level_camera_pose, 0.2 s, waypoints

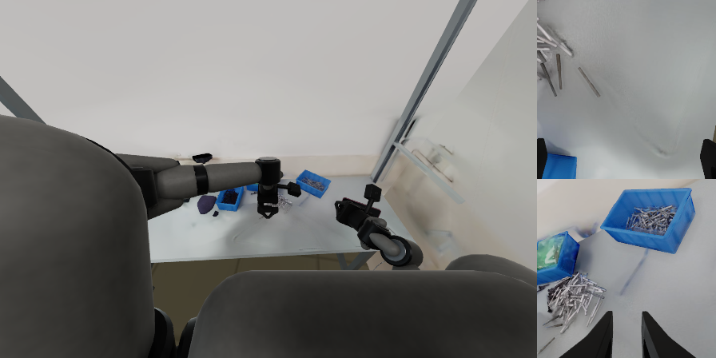R 243 508 372, -19 46 87, 87 49 -7, 16. L -4 544 396, 0 100 0, 1 0 -100, 89. Base. Camera 686, 0 71 70, 100 0 0
R561627343481546587587549493016 L499636349500600500501500400089 B500500500

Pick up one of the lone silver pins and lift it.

R561627343481546587587549493017 B509500500
